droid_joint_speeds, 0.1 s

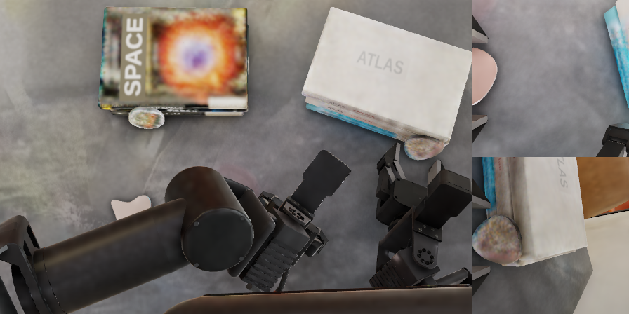R joints 23 -22 28 -94 -35 -13 -42, 343 -242 29, 82 -28 -49, -39 -92 -12, 62. L joints -24 20 -73 -98 78 52 55, 258 -52 14, 27 -22 -94, -63 -78 0, 75. Camera 154 38 911, 22 -1 -98, -2 -100 0

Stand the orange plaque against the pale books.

[0.04, 0.00, 0.02, -0.04, 0.03, -0.01, -0.03, 0.42, 0.00, -0.01, -0.01, 0.03, -0.02, -0.02, -0.03, 0.31]
